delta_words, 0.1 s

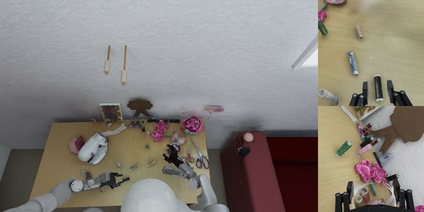R 39 1194 339, -61 30 74, 34 -74 58, 66. L -239 1250 188, 81 52 26, 31 0 -95, 32. Camera 1314, -1 88 48, 100 1 0

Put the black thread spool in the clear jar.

R right 0 tipaway 0 close 21 L left 6 down 7 near 4 tipright 1 open 1
